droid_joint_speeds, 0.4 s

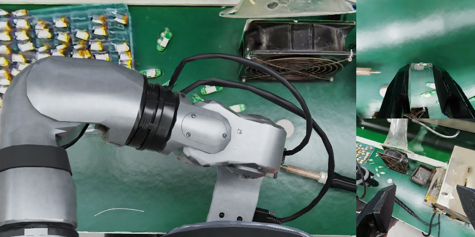R joints 39 -62 -97 -34 70 80 54, 165 -277 265, 72 34 -61, 39 -92 -5, 80. L joints -86 22 -99 -13 20 2 -69, 165 -29 14, 0 0 -100, 19 98 0, 29. Camera 109 39 753, 14 1 -99, 3 -100 0

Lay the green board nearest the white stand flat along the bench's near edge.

[0.00, 0.00, 0.00, 0.00, 0.00, 0.00, 0.00, 0.00, 0.01, -0.01, 0.07, -0.39, -0.01, 0.51, -0.20, 0.72]
